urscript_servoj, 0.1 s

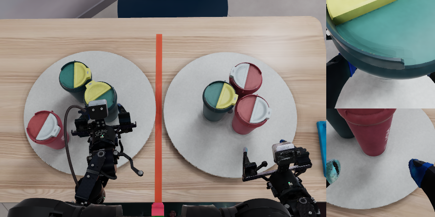R joints -44 41 8 94 33 13 8, 219 -267 116, 84 19 -50, 21 -98 -1, 90. L joints 8 -8 16 84 -13 25 11, 329 154 85, 86 14 -50, 16 -99 -1, 73. Camera 16 -22 964, 34 2 -94, 2 -100 -1
servoj([-0.7669, 0.7095, 0.1452, 1.6381, 0.5761, 0.2214, 0.1460]) # right
rq_move(2) # right
servoj([0.1360, -0.1416, 0.2871, 1.4693, -0.2282, 0.4318, 0.1914]) # left
rq_move(49) # left

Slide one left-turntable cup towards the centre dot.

rq_move(0) # right
servoj([0.1320, -0.1441, 0.2850, 1.4719, -0.2239, 0.4396, 0.1979]) # left
rq_move(92) # left
